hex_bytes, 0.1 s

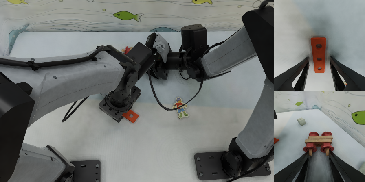R 35 553 349, -87 44 24, 27 0 96, 49. L -30 558 185, 0 100 0, 59 0 81, 55. Camera 574, 3 92 40, 100 -3 0

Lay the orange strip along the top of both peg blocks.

800800800800800800999806801801800800800727
